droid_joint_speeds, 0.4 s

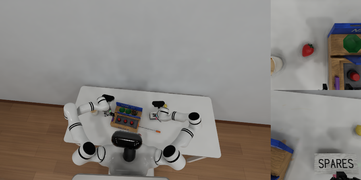R joints 59 68 20 97 61 -52 -108, 390 -217 121, 32 1 -95, 6 -100 0, 0. L joints -67 -69 150 89 97 65 -227, 361 196 151, 11 -3 -99, -21 -98 0, 42. Camera -112 -28 1396, 51 1 -86, 4 -100 1

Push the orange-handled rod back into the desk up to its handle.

[-0.14, -0.19, -0.13, 0.27, -0.21, 0.24, -0.37, 0.55, 0.00, -0.07, -0.13, -0.43, -0.34, 0.10, -0.05, 0.46]
